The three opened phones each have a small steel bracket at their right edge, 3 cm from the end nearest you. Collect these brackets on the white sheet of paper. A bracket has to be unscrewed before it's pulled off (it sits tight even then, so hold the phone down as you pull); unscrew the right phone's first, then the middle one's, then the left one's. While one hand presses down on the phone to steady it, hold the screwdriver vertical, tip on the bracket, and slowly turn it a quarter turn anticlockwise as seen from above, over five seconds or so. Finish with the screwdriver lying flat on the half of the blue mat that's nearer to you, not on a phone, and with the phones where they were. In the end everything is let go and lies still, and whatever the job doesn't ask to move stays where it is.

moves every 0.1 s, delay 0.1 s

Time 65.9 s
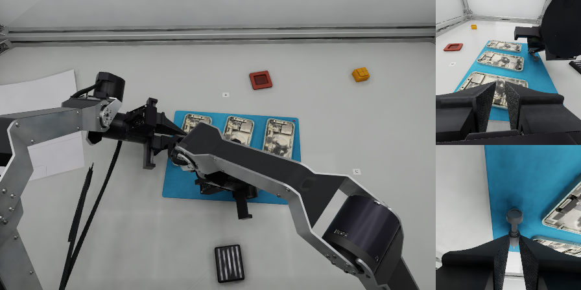C565 R524655295554584507488499599016 L481649320585552507507504400018

R501503499499500499514
R501503499499500499510
R502503498499500498508
R501501499
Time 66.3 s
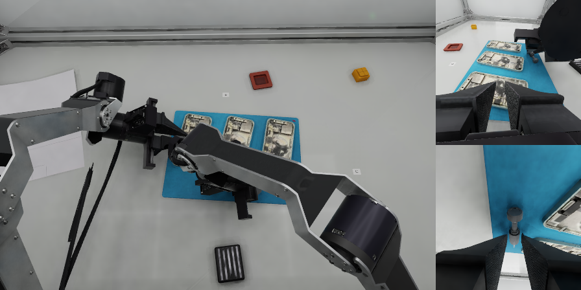C565 R524656295555583507488499599025 L481649320585552507507504400018

hold
hold
R501497500500500500500
R501494500501500501500
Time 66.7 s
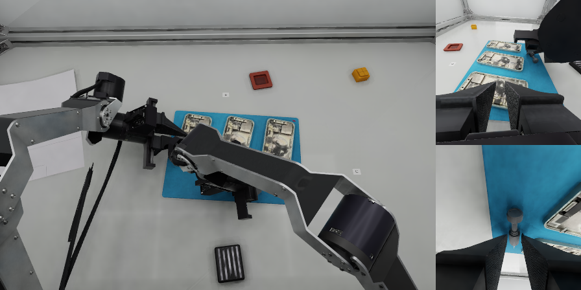C565 R524656295555583507488500599025 L481649320585552507507504400018

R500483500503500503500
R500473500504500506500
R503473505498503510500
R507478509491506512500
